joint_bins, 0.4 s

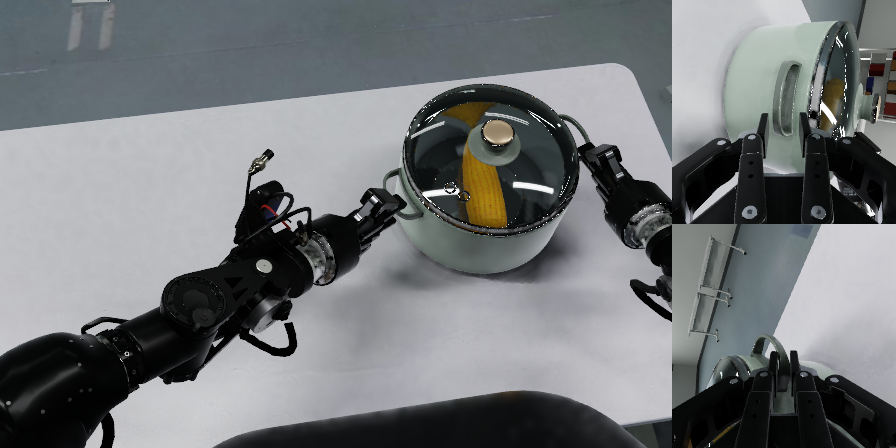R joints 38 -26 43 33 -48 12 10, 592 -379 112, 90 13 -41, -32 -42 -85, 14. L joints -63 -7 -3 -47 17 3 2, 511 -94 120, 59 -65 -48, 26 -41 87, 30. Camera 93 -1 911, 45 -2 -89, -5 -100 0

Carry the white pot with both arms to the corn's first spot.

117 122 132 154 132 108 116 0 129 166 128 68 128 149 135 87
